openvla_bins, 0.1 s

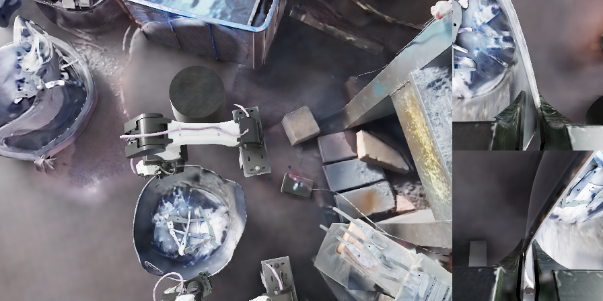R -76 455 1369, -4 -3 100, -42 -91 -4, 7. L -197 76 1414, -32 38 87, -33 -90 28, 11. Camera 1571, 0 -19 -98

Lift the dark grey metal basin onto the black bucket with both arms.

129 127 124 129 129 127 0 129 127 125 128 129 128 0
